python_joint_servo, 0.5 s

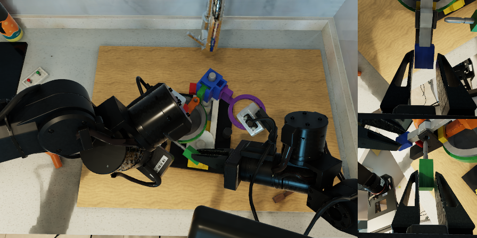R joints 44 103 -73 -9 34 9, 319 55 200, 2 93 -36, 67 -28 -69, 15. L joints -52 91 -94 60 28 -20, 304 148 215, 29 -10 -95, -37 -93 -2, 21. Camera 194 62 706, 34 10 -93, 27 -96 0
right.servo_j([0.763, 1.800, -1.266, -0.163, 0.601, 0.151])
right.gripper.move(0.015)
left.servo_j([-0.909, 1.588, -1.642, 1.048, 0.489, -0.347])
left.gripper.move(0.021)

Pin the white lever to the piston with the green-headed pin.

right.servo_j([0.775, 1.831, -1.316, -0.143, 0.589, 0.159])
right.gripper.move(0.000)
left.gripper.move(0.009)
